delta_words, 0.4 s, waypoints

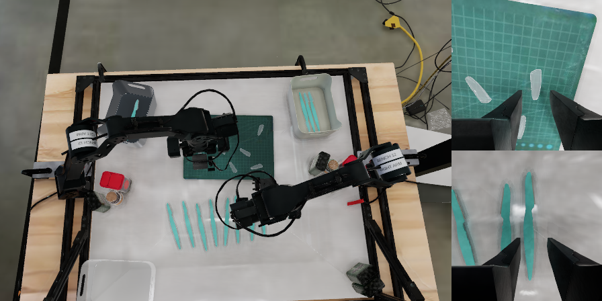R 124 983 76, 1 100 0, 100 -1 3, 25. L -75 981 265, -2 100 0, -99 -2 -12, 26. Camera 1017, 1 97 26, 100 -1 0

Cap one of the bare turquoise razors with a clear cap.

R left 2 down 25 tipaway 0 close 1 L down 22 near 5 cw 1 close 1
